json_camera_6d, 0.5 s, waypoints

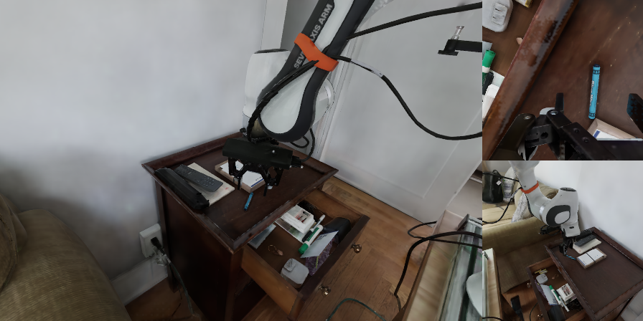R 31 79 629, -8 85 51, -96 -21 20, 68. Camera 450, 9 -85 -52
{"arm": {"position": [0.031, 0.079, 0.629], "rotation": [-0.276, 0.478, -0.834, -0.958, -0.206, 0.199], "gripper": 0.068}}

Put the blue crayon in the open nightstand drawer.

{"arm": {"position": [0.025, 0.076, 0.635], "rotation": [-0.287, 0.483, -0.827, -0.954, -0.222, 0.202], "gripper": 0.068}}
